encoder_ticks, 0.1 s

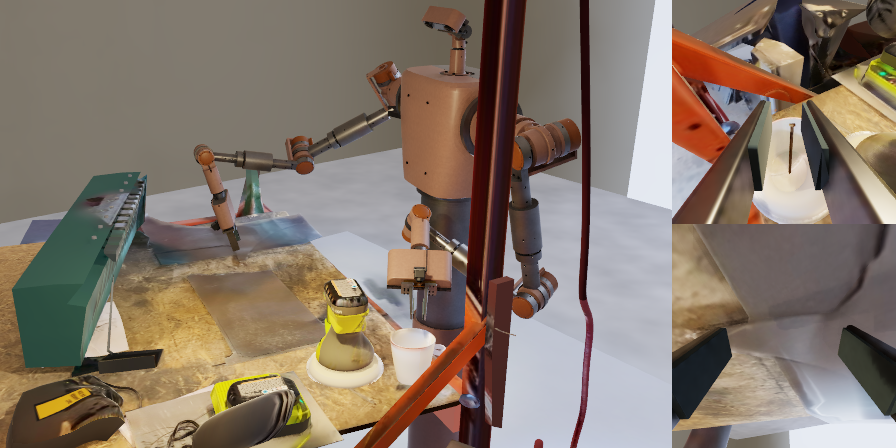R joints 147 -66 -110 -46 33 116 12, 506 -460 40, -26 6 -96, -25 -97 0, 73. L joints -76 -92 152 -122 87 126 -77, 286 397 161, 39 78 -49, 90 -44 0, 19. Camera 945 1675 888, -32 -88 -34, -94 34 0
3726,1293,801,1520,2421,3363,2186,73,1178,999,3783,663,3036,3487,1170,19

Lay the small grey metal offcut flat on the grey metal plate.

3715,1294,801,1528,2423,3346,2179,74,1178,999,3783,663,3036,3487,1170,20
